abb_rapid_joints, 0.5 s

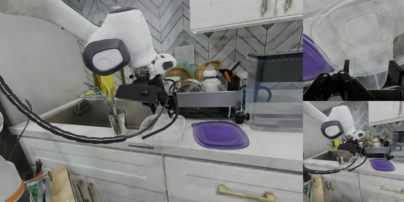R joints -3 -18 -10 -148 18 150 -47, 492 -86 332, 36 13 -92, -33 95 1, 66. Camera 184 -480 557, 53 78 -33, 80 -59 -11
MoveAbsJ [-3.0,-17.7,-10.0,-148.4,18.3,149.9,-47.0], vmax, fine, tool0;
g_MoveTo 66.2;

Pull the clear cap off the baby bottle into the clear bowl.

MoveAbsJ [-1.3,-13.2,-10.7,-150.3,22.9,155.7,-51.3], vmax, fine, tool0;
g_MoveTo 26.4;
